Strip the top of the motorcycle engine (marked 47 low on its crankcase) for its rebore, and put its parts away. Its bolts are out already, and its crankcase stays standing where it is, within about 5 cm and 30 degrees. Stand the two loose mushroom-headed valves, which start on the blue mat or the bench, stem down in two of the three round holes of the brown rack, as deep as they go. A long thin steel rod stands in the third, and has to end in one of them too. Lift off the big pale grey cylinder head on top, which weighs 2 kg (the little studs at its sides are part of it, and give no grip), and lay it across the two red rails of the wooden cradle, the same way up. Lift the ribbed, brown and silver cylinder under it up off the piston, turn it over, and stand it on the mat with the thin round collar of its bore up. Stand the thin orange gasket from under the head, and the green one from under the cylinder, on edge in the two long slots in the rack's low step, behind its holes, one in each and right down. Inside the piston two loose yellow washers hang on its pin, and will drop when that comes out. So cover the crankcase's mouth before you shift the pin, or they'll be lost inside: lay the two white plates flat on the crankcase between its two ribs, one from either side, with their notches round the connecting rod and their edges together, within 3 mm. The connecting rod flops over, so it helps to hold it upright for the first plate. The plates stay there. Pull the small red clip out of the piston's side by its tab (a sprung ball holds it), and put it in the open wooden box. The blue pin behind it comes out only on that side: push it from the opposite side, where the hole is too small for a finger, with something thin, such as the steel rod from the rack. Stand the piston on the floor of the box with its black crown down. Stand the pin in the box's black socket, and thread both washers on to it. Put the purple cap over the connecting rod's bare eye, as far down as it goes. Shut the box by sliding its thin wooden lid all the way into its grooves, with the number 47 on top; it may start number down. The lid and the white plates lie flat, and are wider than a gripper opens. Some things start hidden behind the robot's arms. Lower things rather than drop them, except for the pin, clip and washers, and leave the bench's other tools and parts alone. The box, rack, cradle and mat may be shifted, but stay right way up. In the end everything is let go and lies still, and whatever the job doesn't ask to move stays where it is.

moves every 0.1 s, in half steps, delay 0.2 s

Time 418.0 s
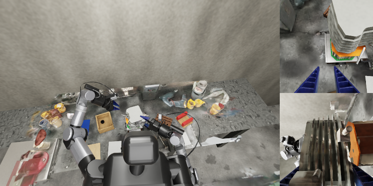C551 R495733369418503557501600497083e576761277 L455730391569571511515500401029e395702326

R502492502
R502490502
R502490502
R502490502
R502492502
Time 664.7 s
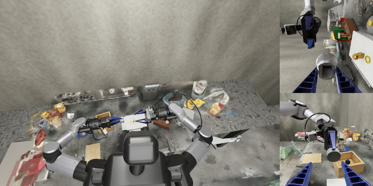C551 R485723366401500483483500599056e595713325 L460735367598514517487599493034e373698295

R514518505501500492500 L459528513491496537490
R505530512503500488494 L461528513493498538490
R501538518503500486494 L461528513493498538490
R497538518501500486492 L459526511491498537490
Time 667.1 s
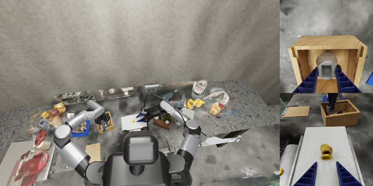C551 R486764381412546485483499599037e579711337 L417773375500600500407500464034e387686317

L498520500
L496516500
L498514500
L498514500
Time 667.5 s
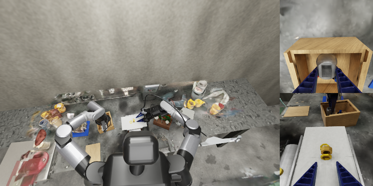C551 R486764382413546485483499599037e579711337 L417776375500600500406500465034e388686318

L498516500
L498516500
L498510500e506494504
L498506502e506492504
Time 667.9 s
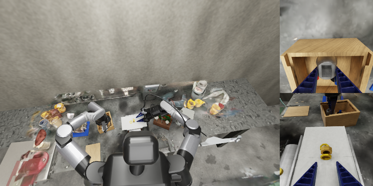C551 R486764382413546485483499599037e579711337 L417778375500600500406500465034e388687318

L498500504
hold
hold
L500506502
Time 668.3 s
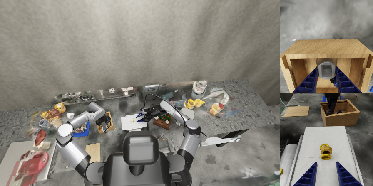C551 R486764382413546485483499599037e579711337 L417779375500600500407500465034e388686318

L500510502
L500512500
L498512500500498502490
L498512500
L498514500
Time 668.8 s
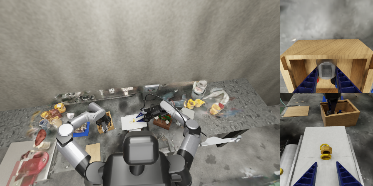C551 R486764382413546485483499599037e579711337 L417780376500600500407500464034e389687319

L498514498
L498512498
L498512500
L500512500
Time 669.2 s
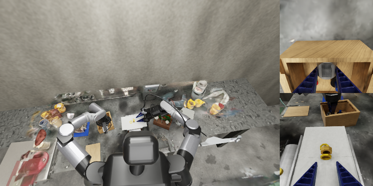C551 R486764382413546485483499599037e579711337 L417782376499600500407499464034e389687319

L498512500
L500500500
L500500500
hold
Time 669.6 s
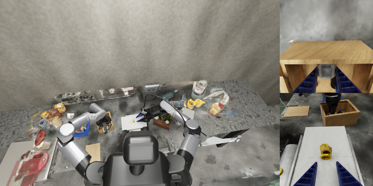C551 R486764382413546485483499599037e579711337 L417783376499600500407499464034e389688319

hold
R494502498 L500500500500500500514
R488506495 L500498500500500500509
R479510492500498498495 L500478500500500500507
R475514490500498498495 L500464500
R477512492 L500460502
R487508493 L502478500
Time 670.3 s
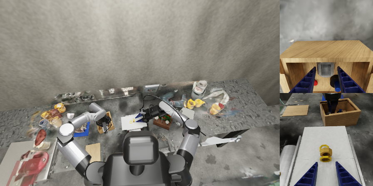C551 R484765381413547486483499599035e579712337 L417782376499600499407499464042e389687319

R494502496500498500483 L502482502
R498500498500500500483 L500480500
R498500498500500502491 L500478502
R498500496498500502494 L500482500
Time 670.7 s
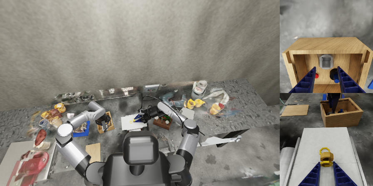C551 R481767381413547485483499599023e577712338 L417776376499600500407499464042e389685318

R498500498498500500494 L502486500
R498500498500500500494 L502488500
R498500498500498500504 L500488500
L500488500
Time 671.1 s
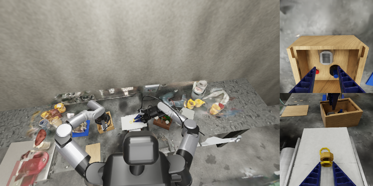C551 R481767381413547485483499599022e577712338 L417773376499600500407499464042e389684318

L500488502
L500492502e504484498
L500496502e504486498
hold
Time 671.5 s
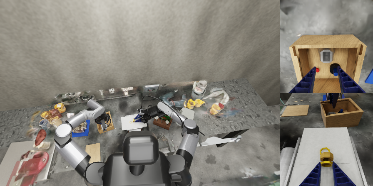C551 R481767381413547485483499598022e577712338 L418771376499600500407499464042e389683318

hold
hold
R510490501 L513476491503502484500
R522480502 L528452482506504470500
R522468504 L532444480509504467500
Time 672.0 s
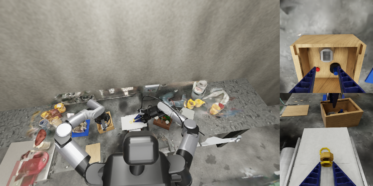C551 R481766380413547485482500598022e577712338 L418770376502600500407501464042e388681316

R514462501500500500500 L534450481509506467500
R506460496 L531456482507504466500
R502462496500498500500 L531460484507504466500
R494464494 L531464486509504465500
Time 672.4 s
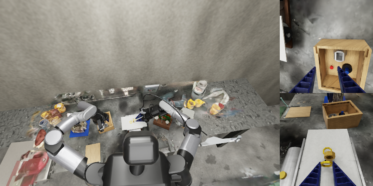C551 R485761380414548484482500598022e580709337 L425759372526597505409526468042e381679306

R489464491 L531466486509504465500
R483468489 L529470486507504466500
R479472486500502500500 L529472488507504466500
R477476486 L529476490507504466495
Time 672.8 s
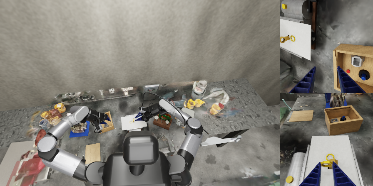C551 R483755378414548483481501598022e581706337 L431752369547588509416548473042e377679299

R477478486502502500500 L527478492507504468495
R475480486 L527480492509502467500
R475480484 L527480494509500467500
R475478486502502500500 L529484492507502466500
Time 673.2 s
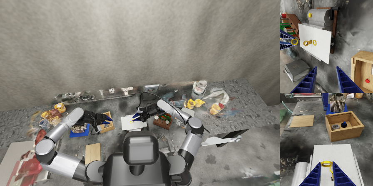C551 R478750375413547484483501598022e581703337 L439745367570570511432571480038e375681294

R477478486 L531484492507502466500
R479478486 L531488494507502466500
R479476488 L535488495507502466500
R479474488 L535490495507502466500
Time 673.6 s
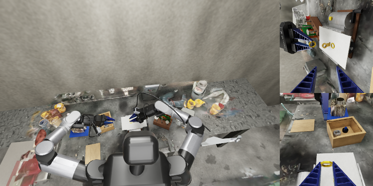C551 R472745371413547485483500599022e581700338 L446741366586549514453587486038e373684292

R479474486502500498500 L535492495509500467500
R481476488 L534496497509500469500
R483478493 L532498497506500474500
R486484495502500498500 L526498500504500480500
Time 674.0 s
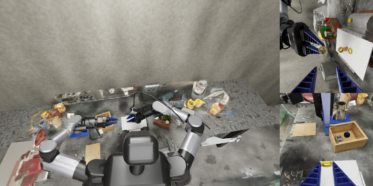C551 R467740368413548486484500599022e580697338 L453738365595525516475597493038e373690294

R494492498 L520498500503500484500e500536504
L516500499503500486500e500534502
L512500501503498488500
L510498501503500490500
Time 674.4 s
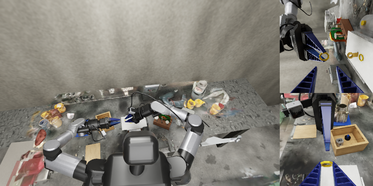C551 R465738367414548486483499599022e579694339 L459737365598511517489599497038e373696297

L510498501503500492500
L510500501503500492500
L510500501503500492500
L506498500503500492500
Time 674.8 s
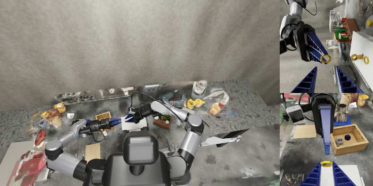C551 R465738367414548486483499599022e579694339 L461737366598504517496600499038e373700298

hold
hold
hold
hold
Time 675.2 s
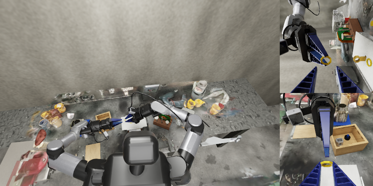C551 R465738367414548486483499599022e579694339 L462737366599501517499600500038e374702298

L506500500
L510500501498498502500
L518500501
L520496502
L518496501
L516496501
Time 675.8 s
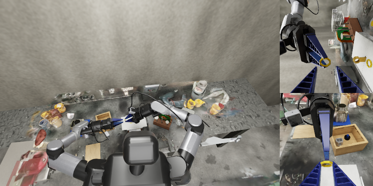C551 R465738367414548486483499599022e579694339 L464737366598502518499600499038e374702298

L514498501
L512498501
L512498501
L512496501
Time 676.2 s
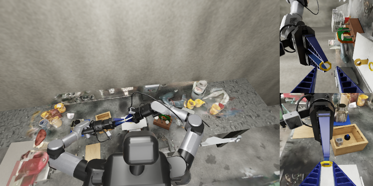C551 R465738367414548486483499599022e579694339 L466737366598502518499600499038e374703299

L510496501
L506496500502500500478
L504498500502500500478
L502498500500500500488
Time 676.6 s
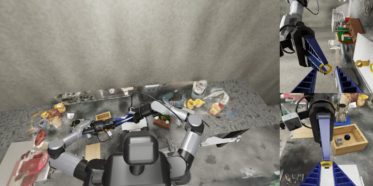C551 R465738367414548486483499599022e579694339 L468737367598501518499600499038e375703300

L502500500500500500495
L502500500500500500495
L502500500500500500495
L502500500500500500505
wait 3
R498498498500498500514
R498498498500498500512
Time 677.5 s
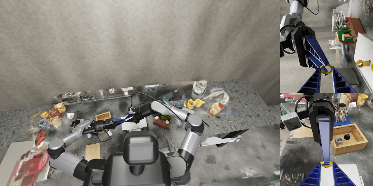C551 R465738367414549486483499599022e579694339 L468737367598501518499600499022e375703300

R500498500500500500507
hold
hold
hold
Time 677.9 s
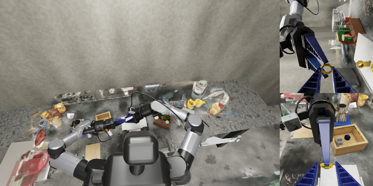C551 R465738367414548486483499599033e578694339 L469737367598501518499600499022e375703300

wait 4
R526498502 L474506502503502510500
R552496506 L450514504508502521500
R550500498503500492500 L445522514510500529500
R533506483505498484500 L455526516511500533500
R524510474510494481505 L458522519511502533500
R524514472510496479505 L456522519511502535500
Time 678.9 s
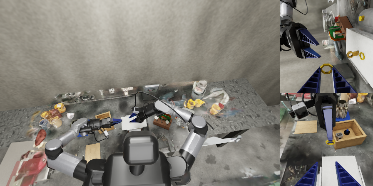C551 R473737367415551486483499599033e583693336 L461739367598513517486599505022e374699298

R522518472510496479505 L456522519511504535500
R522518470510494479500 L456522519511506533500
R524520470510494479500 L457522517511506533500
R522522472510494479500 L457522517509506533500
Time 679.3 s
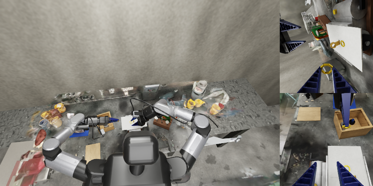C551 R479741361425565487480495598039e585685334 L452745371591539516459590515022e374692298

R522524472508494479506 L457522517509508533500
R524524472508496479506 L456522519509510533500
R524526472508496479506 L459520517507510533500
R524528470508494479500 L459520517507510533500
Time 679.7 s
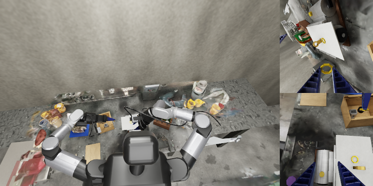C551 R484745355437577489475493597044e584680333 L443750374580559514440575525022e375689300

R522528470508492479500 L459520517507512533500
R522530470508492479500 L459522517505512533500e509504519
R522532472508494479505 L459522517506512531500e510504521
R524532470508494479505 L461520517506514529500
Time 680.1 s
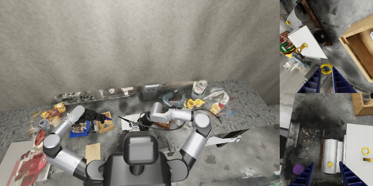C551 R489751349450586492471492595048e582675333 L433755377564576512425557535022e377687303

R524532470506492478500 L459520515503516532500
R524534470506492476500 L459520517503514532500
R522536472506494476500 L459520517502514530500
R522536470506492478500 L459522515499516532500
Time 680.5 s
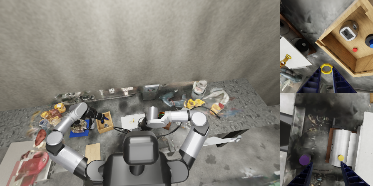C551 R494757344465593494466493594053e577672334 L424760380545589509419537546022e380687308

R524538472506492478500e470512518 L459520517499516532500
R524540472506492478500e466518519 L459520515500516530500
R521542468504492480500 L457520515500518530500
R524544470504492478500 L459520515497518532500
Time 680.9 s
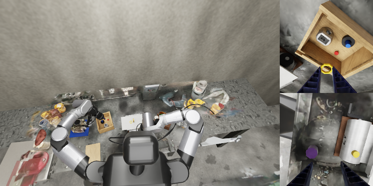C551 R499765338481598497461495592053e570672338 L415764383524597505419517556022e385686314

R524542474504494478500 L467526511496512526500
R520538478503494482500 L477530508497508516500
R513530483503494488500e469520514 L482526505497506512500
R507514491500498494500e487518507 L490528501500504506500
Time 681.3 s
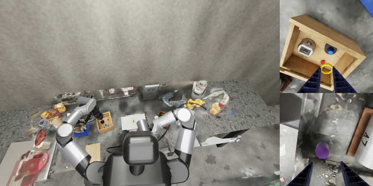C551 R504774332496600499456499590053e561674341 L407769386505600502424503565023e389687319

R500504494 L496528500
L496526496e506500504
L500522498e507498507
L500516500
